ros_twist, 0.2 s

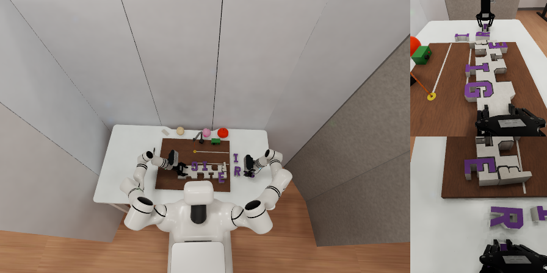R 353 -301 26, 0 28 -96, 100 -3 -1, 21. L 346 108 57, 3 -65 -75, -100 -4 -1, 44. Camera -140 -18 1452, 48 0 -88, 3 -100 1

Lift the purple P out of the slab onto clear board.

right_twist: {linear: {x: 0.002, y: -0.001, z: 0.123}, angular: {x: -0.02, y: 0.01, z: -0.38}}
right_gripper: {position: 0.020}
left_twist: {linear: {x: 0.000, y: 0.000, z: 0.000}, angular: {x: 0.00, y: 0.00, z: 0.00}}
left_gripper: {position: 0.044}
